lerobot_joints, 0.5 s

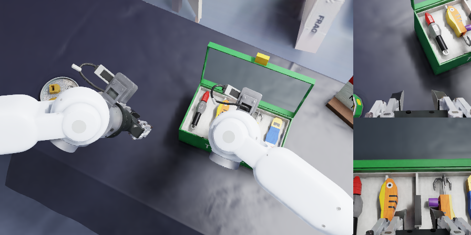R joints 17 65 -59 96 138 -15 74, 568 -18 108, 48 -1 -88, -1 -100 0, 34. L joints -45 -24 80 -124 -138 42 -53, 452 189 181, 40 -14 -90, -35 -94 -1, 41. Camera 170 -13 1026, 35 15 -92, 38 -92 0
{"right_j1.pos": 16.9, "right_j2.pos": 65.4, "right_j3.pos": -59.1, "right_j4.pos": 95.5, "right_j5.pos": 138.4, "right_j6.pos": -14.5, "right_j7.pos": 74.2, "right_grip.pos": 38, "left_j1.pos": -45.5, "left_j2.pos": -23.6, "left_j3.pos": 80.5, "left_j4.pos": -123.9, "left_j5.pos": -137.6, "left_j6.pos": 41.7, "left_j7.pos": -53.3, "left_grip.pos": 45}

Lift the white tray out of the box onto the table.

{"right_j1.pos": 18.2, "right_j2.pos": 66.5, "right_j3.pos": -62.7, "right_j4.pos": 92.5, "right_j5.pos": 139.1, "right_j6.pos": -14.1, "right_j7.pos": 71.1, "right_grip.pos": 0, "left_j1.pos": -45.5, "left_j2.pos": -23.6, "left_j3.pos": 80.5, "left_j4.pos": -123.9, "left_j5.pos": -137.6, "left_j6.pos": 41.7, "left_j7.pos": -53.2, "left_grip.pos": 45}
